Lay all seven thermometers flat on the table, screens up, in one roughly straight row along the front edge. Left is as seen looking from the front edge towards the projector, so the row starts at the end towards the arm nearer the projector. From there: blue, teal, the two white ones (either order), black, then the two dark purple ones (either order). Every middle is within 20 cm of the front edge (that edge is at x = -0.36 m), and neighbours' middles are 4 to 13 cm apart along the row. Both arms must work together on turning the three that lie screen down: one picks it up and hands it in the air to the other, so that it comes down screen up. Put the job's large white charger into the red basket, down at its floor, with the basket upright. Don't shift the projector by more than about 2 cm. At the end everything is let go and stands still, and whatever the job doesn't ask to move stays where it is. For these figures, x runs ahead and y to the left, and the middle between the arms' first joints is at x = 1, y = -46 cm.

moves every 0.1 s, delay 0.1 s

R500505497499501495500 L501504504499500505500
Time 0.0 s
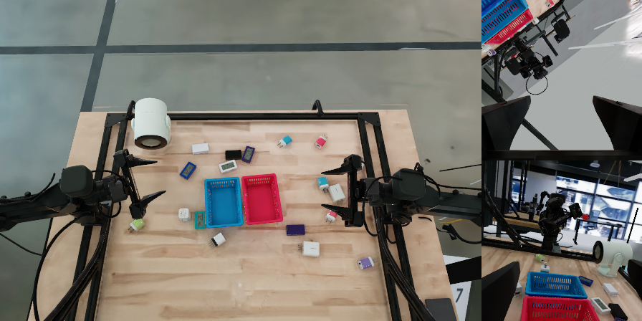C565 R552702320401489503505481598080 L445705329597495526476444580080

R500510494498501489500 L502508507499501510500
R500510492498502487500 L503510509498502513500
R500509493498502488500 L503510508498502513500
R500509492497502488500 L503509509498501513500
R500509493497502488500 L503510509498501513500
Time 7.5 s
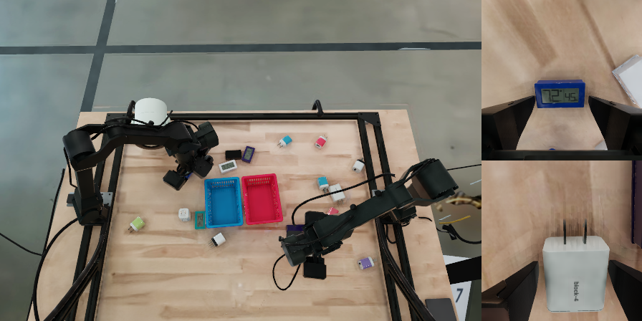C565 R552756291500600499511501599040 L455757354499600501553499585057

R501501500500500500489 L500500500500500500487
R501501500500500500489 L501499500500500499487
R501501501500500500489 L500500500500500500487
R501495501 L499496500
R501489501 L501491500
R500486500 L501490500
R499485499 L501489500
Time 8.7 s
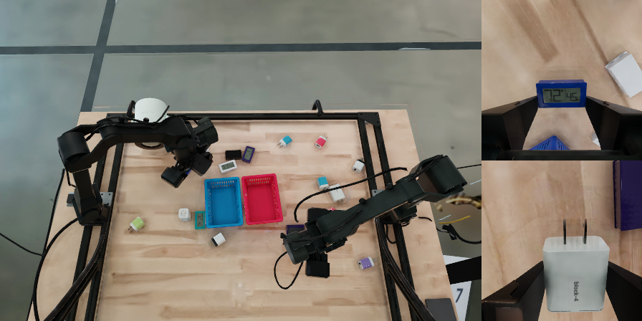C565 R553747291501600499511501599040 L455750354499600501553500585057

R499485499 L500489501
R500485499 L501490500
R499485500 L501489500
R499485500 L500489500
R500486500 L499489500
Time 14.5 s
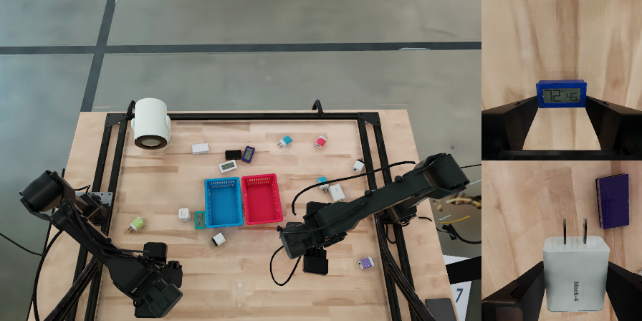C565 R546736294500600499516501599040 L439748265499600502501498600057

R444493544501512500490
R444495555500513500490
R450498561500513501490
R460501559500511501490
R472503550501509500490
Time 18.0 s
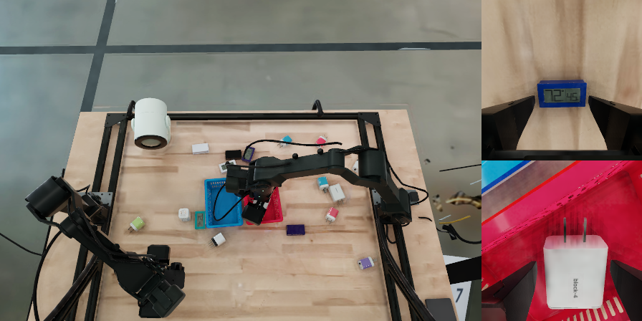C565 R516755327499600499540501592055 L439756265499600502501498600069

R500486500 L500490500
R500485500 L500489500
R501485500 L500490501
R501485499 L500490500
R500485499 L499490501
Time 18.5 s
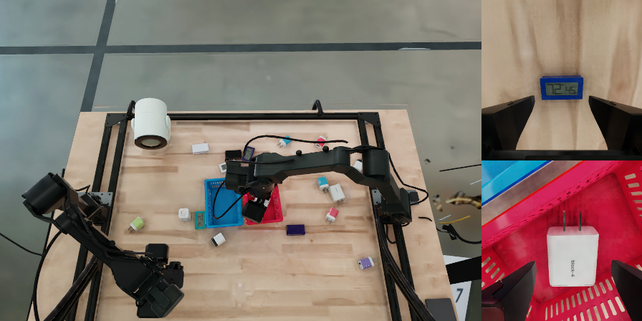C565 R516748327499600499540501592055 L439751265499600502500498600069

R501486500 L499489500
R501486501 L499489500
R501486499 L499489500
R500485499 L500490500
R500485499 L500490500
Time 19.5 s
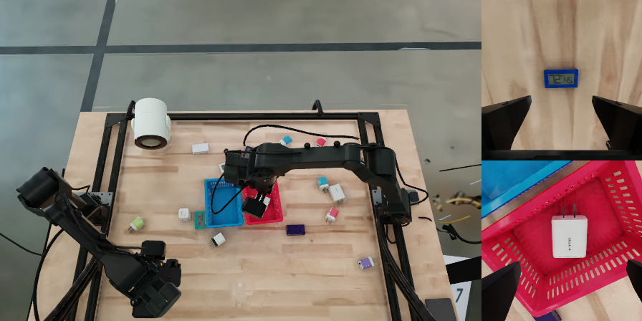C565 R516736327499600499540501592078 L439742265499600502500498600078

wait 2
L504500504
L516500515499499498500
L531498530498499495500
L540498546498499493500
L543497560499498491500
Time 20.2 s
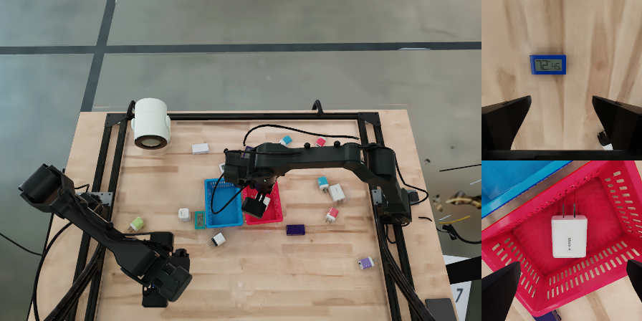C565 R516736327499600499540501592078 L450742276504600499499501600078

L540496569500498490500
L533495572501498490500
L524496568503498492500
L515497555503499494500
L507498535503499496500
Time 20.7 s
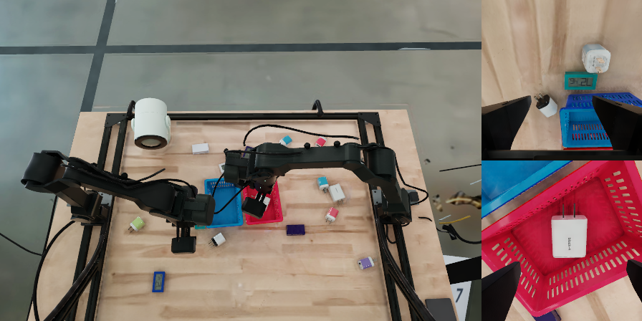C565 R516736327499600499540501592078 L464740309518598501495499600078

L502499515
L500500502
hold
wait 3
R495500508
R486502531500498502500
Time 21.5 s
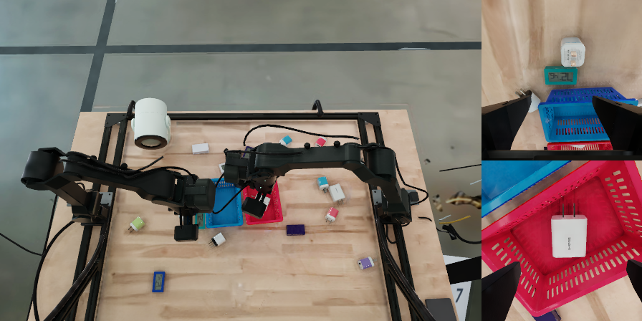C565 R515736328499600499541501591078 L465740312519598503495498600078

R478504560501496505500
R478507582503494506500
R484508590504494506500
R492508581504495505500
R498506555503497503500
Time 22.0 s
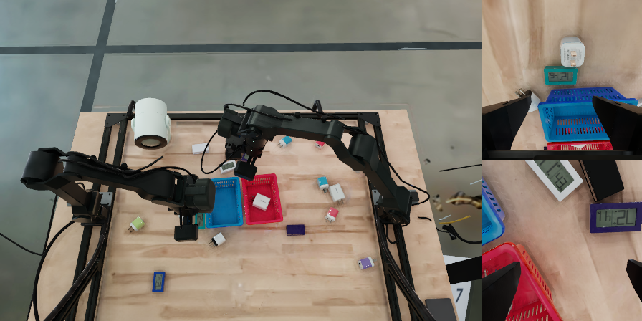C565 R507740365491600502533501595078 L465740312519598503495498600078

R499503522
R499501503
hold
hold
hold
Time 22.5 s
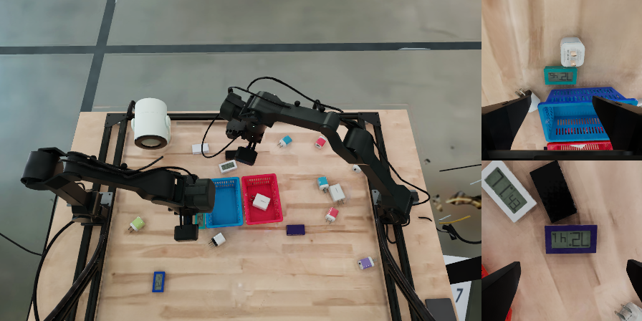C565 R507741370490599503531501595078 L465740312519598503495498600078

hold
R499505501 L501505500
R498510501 L501510500500499500500
R499513501 L500514500
R498514501 L500514500500499500500
R498513502 L501514500499499500500
R498513502 L501513500500498500500
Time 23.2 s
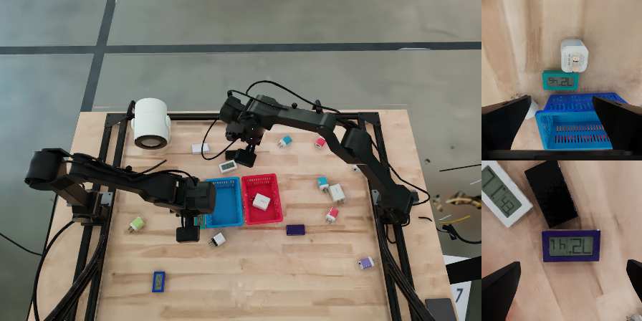C565 R506747371490599503531501595078 L465746312520598503494498600078

R498513501 L501513500
R498514501 L501514500
R498513501 L502514500500499501500
R499513500 L502514500500498501500
R499513500 L501513500
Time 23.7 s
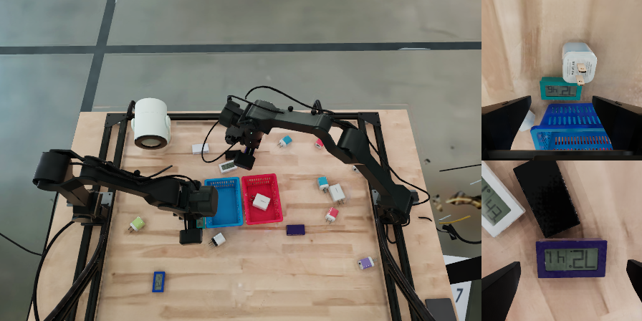C565 R506753371490599503531501595078 L466752312519598503491498600078

R499514501 L501514500
R498510501 L501511500
R499508500 L501508500
R500504499499500500464 L500504500500500500464
R500502500499500500464 L500501500500500500464
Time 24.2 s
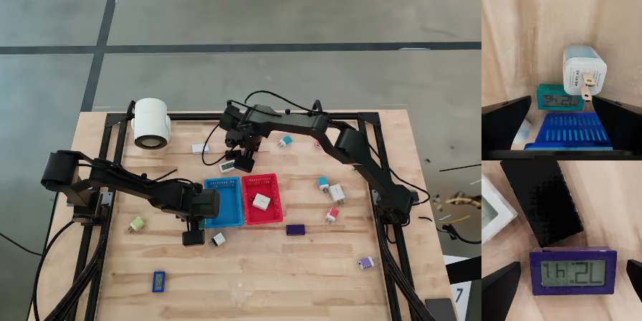C565 R505758371490599502531501595067 L466757312519598503490498600068

R499500500500500500475 L499501501500500500476
R500501500500500500486 L499501501500500500487
R500500500500500500486 L500500500500500500487
R500501500500500500486 L499501500500500500487
R500494500 L499496500
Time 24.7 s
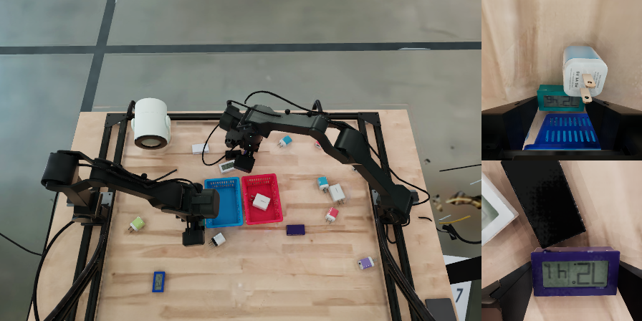C565 R505758371490599502531501595057 L466757312519598503490499600057

R501488500 L499491500
R501485499 L499488500
R500484500 L500487500
R500484500 L499488499
R500484501 L499488500
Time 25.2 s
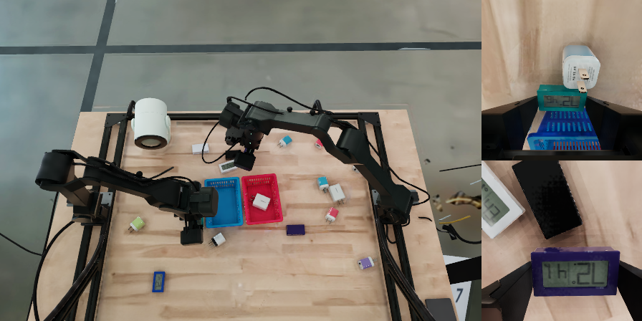C565 R506752371490599502531501595057 L465752312519598503490499599057

R501484500 L499488500
R502485499 L499487500
R501485501 L499488499
R501485500 L499488499
R501485500 L500488500
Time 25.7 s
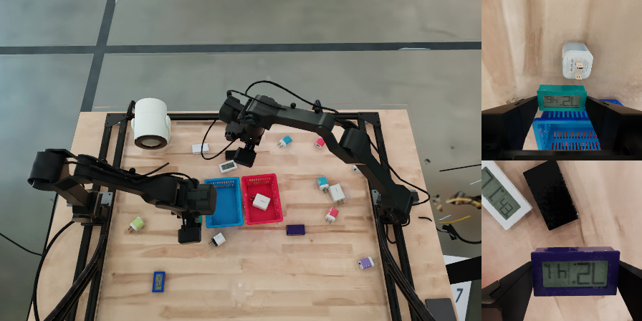C565 R506745371490599502532501595057 L465747312519598503490499600057

R501485499 L500487500
R501484500 L499487500
R501485500 L499488500
R500485500 L499488500
R500485500 L499488500
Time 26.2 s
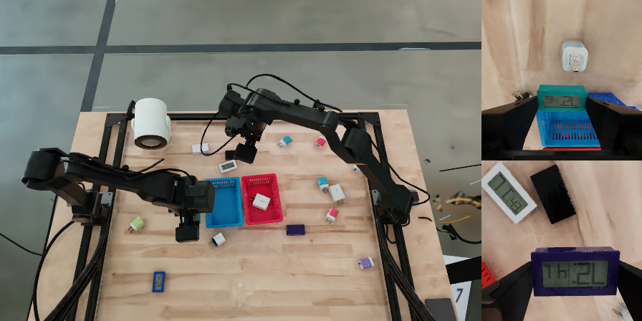C565 R506737371490599502532501595057 L464741312519598503490499600057

R501485500 L499488500
R501485500 L500488500
R501491501 L500493500
R500496500 L500497499
hold
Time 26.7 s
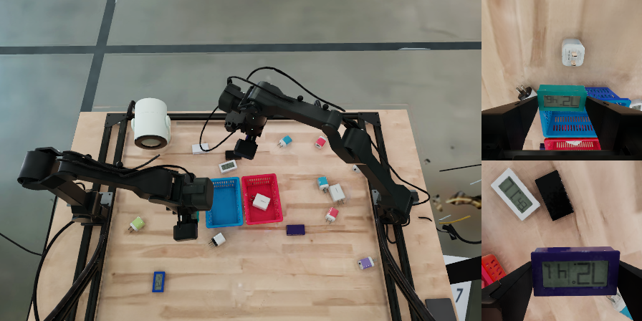C565 R506732371490599502532501595057 L464737312519598503490499600057

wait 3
L501501494
L501504481500501501490
L501509461500502501490
L499512444500503501490
L494514434499504500490
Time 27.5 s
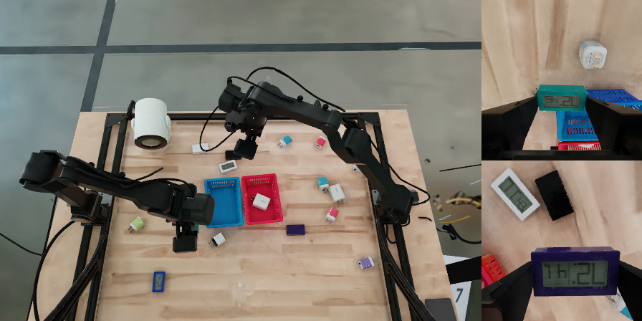C565 R506732371490599502532501595057 L464740298518598503493498600057

L487516431499504500490
L481516432500504500490
L477516440500503500490
L479512453500503499490
L485508471
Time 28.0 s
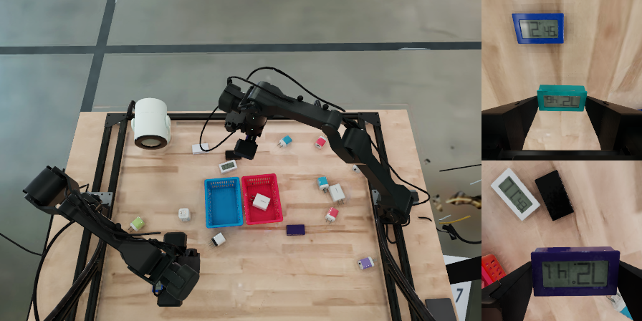C565 R506732371490599502532501595057 L455747267519598501500499600057

L495503489
hold
hold
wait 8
R498501495
R493502480500499500490
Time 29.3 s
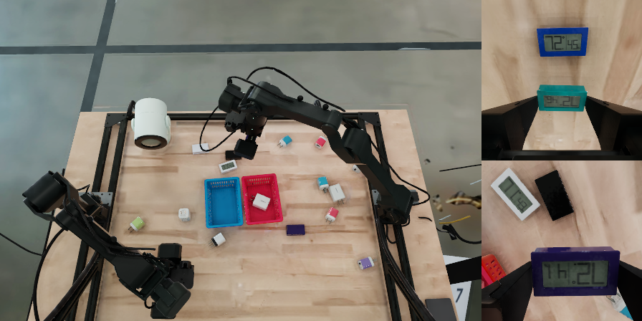C565 R506732370490599502531501595057 L453748265520598502500498600057

R487503458500497500490
R484503438499495500490
R486506420499494499490
R492507408499494500490
R500509399500493500490
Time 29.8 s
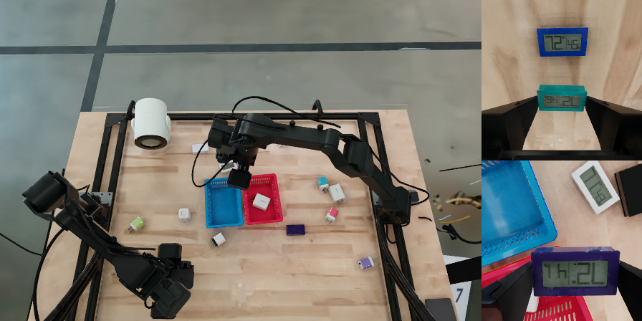C565 R500735338491600501523502597057 L453748265520598502500498600057

R510510395500492500490
R521510394500491500490
R532511400499492500490
R540510410499493500490
R545510423499493500490
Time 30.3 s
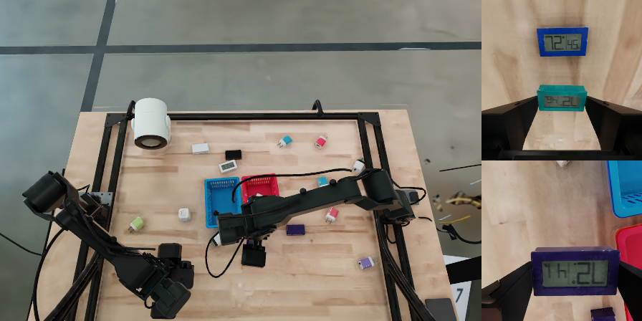C565 R512740288491600500508501600057 L453748265520598502500498600057

R545510436500493500490
R540508451500495501490
R531506466500497501490
R520503481
R508501493
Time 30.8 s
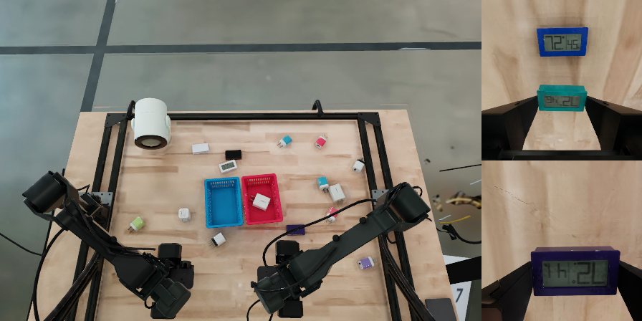C565 R530743265490599500500500600057 L453748265520598502500498600057

R501499499
hold
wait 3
R500505500 L500503501
R499510499 L501505500
R499513500 L501507500
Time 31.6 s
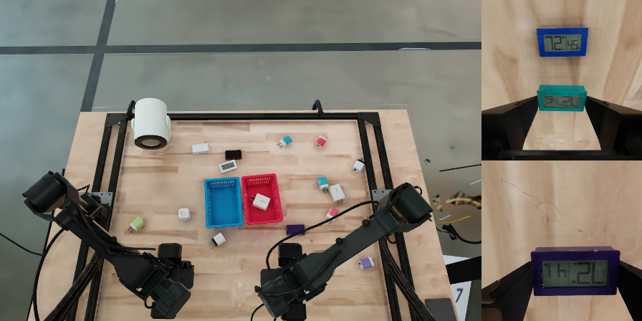C565 R530745265489599499501501600057 L453749265520598502500498600057

R500514500 L501507500
R500514501 L501508500
R499514501 L501507500
R499514500 L501508500
R499514499 L501507500
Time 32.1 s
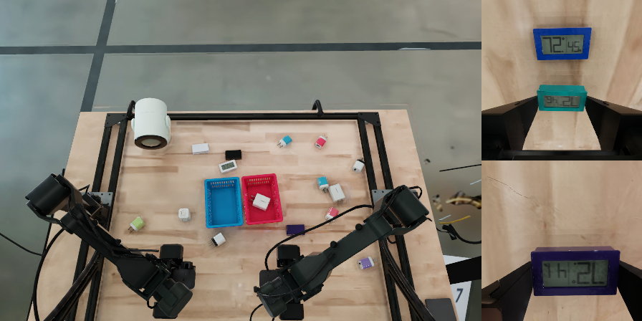C565 R530751265489599499501501600057 L454753265520598502500498600057

R500514500 L502507500
R500514500 L501508500
R500511501 L501508500
R499508500 L500507500
R500505501500499499514 L501503500499500500514
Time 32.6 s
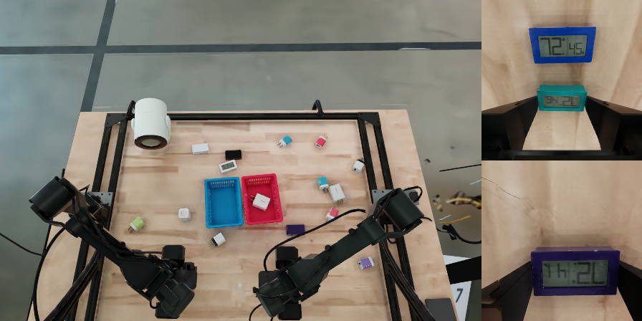C565 R529757265489599499501501600057 L454756265520598502500498600057

R500502500499499500514 L500501500500500501514
R501496500500500500511 L499494501500499500512
R502492500 L499489500
R501489500 L498486500
R501489501 L498486500
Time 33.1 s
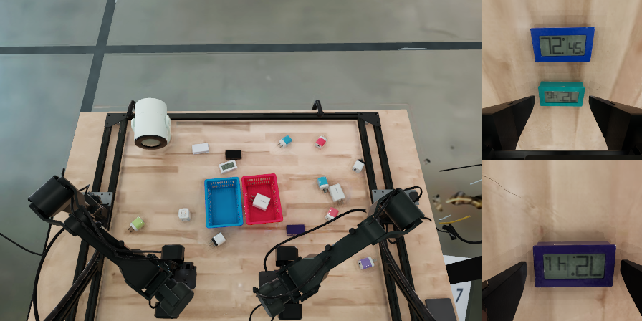C565 R530755265489599500500500600069 L454753265520598502500498600069

R501489500 L499485500
R501489500 L499485500
R501489500 L499484500
R501489501 L498485500
R501490501 L499485500
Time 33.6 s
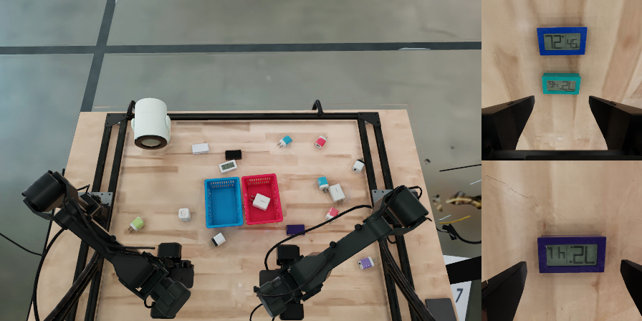C565 R530749265489599500500500600069 L453746265520598502500498600069

R500489500 L499486501
R500489500500500500510 L498485500500500501485
R501489500500500500510 L498484500500500500485
R501494500500500500506 L499491500500500500490
R500498500 L500497500
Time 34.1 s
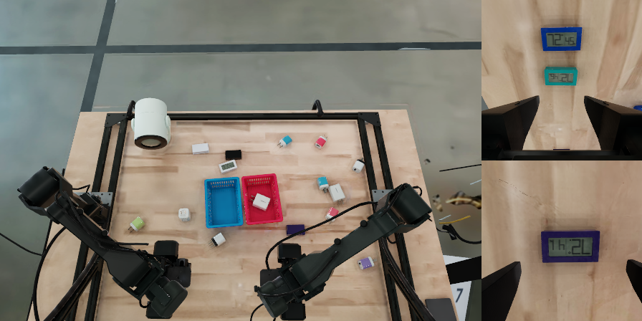C565 R530744265489599500500500600078 L452739265519598502500498600056

hold
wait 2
L503500502
L511498508501499501500
L522497518502499502500
L532495528503499503500
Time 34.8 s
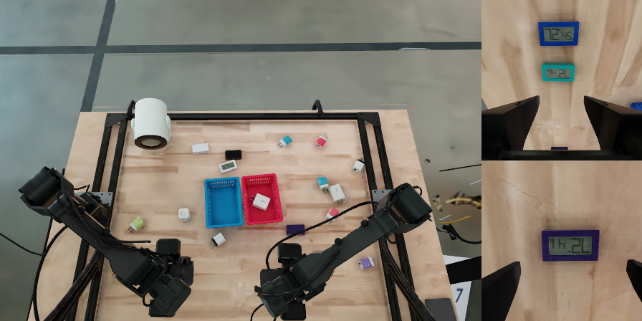C565 R530744265489599500500500600078 L457738268518598503499497600056

L539494540504498504500
L543493551504497505500
L544494562503497506500
L542495574503497507500
L536496585502497507500
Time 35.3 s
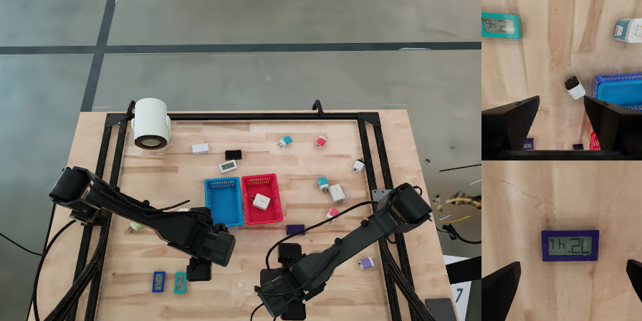C565 R530744265489599500500500600078 L478736295508599509494491599056

L528497593501497507500
L518498597499497507500
L507499598498497507500
L496500596497497507500
L486502591496497506500
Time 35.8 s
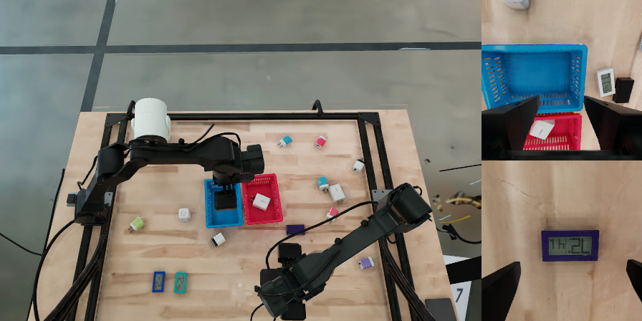C565 R530744265489599500500500600078 L485735343495600507490492599056

L480502582496497505500
L477503570496497503500
L477502555496498502500
L481502539497499502500
L488501522
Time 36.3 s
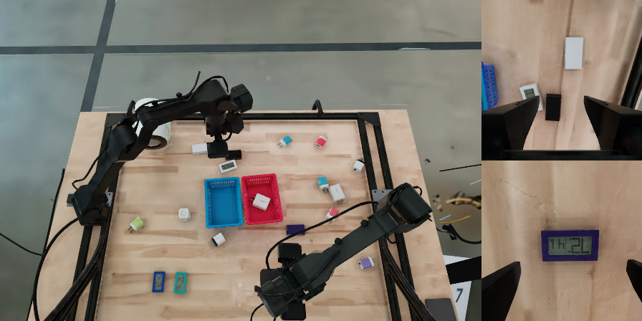C565 R530744265489599500500500600078 L475737376489599500485498599056

L496501508
hold
hold
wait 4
L495502499
L490506499
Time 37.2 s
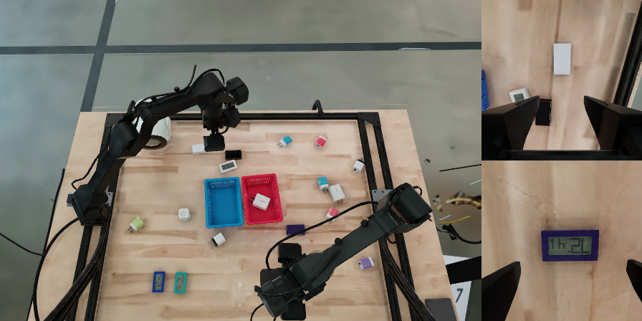C565 R530744265489599500500500600078 L473737377488599499486499599056

L488509498
L488509498
L489509499
L490510499
L491511499
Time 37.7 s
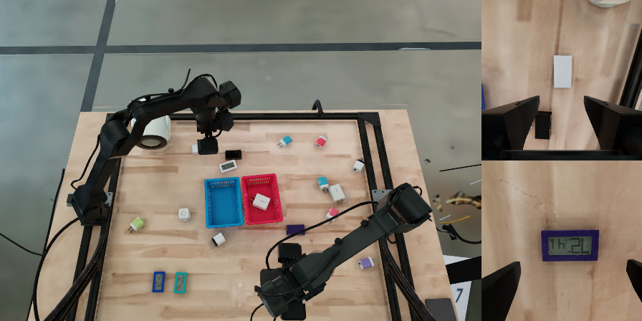C565 R530744265489599500500500600078 L467742377488599499486499599056

L492511499
L493513500
L494513500
L495514500
L496514499
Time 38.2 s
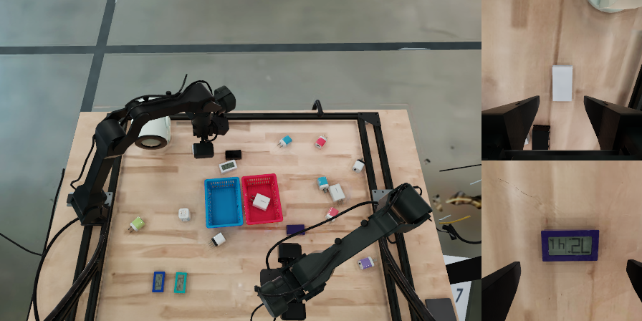C565 R530744265489599500500500600078 L464748376488599499486500599056

L497515499
L497514500
L498515500
L499515500
L499512500
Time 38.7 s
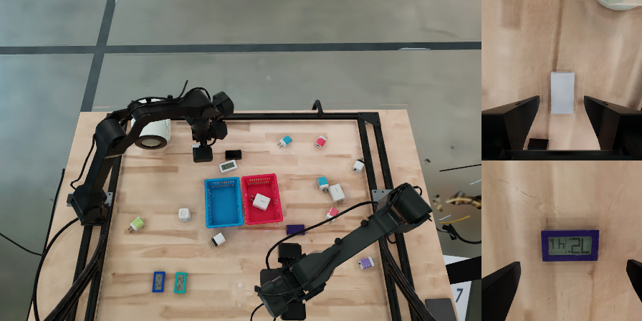C565 R530744265489599500500500600078 L463755376489599499486499599056

L499508501
L499504500500500500463
L499501500500500500463
L500500500500500500476
L500501500500500500490
